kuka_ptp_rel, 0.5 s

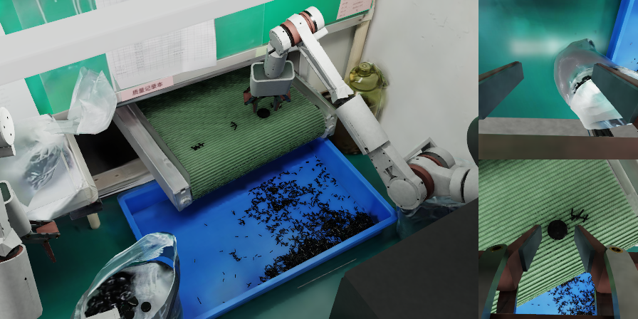R joints 150 -106 -89 -59 -24 98 29, 695 -188 211, 40 -18 -90, -41 -91 1, 43. L joints -128 -89 99 -113 -14 150 -20, 473 407 293, 0 -2 -100, 2 -100 2, 78. Camera -44 300 1014, 58 -33 -75, -49 -87 0

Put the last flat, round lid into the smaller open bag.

R: PTP_REL {A1 0.21, A2 1.55, A3 -2.05, A4 2.36, A5 2.78, A6 -1.57, A7 1.82}
R: GRIP(44.7)
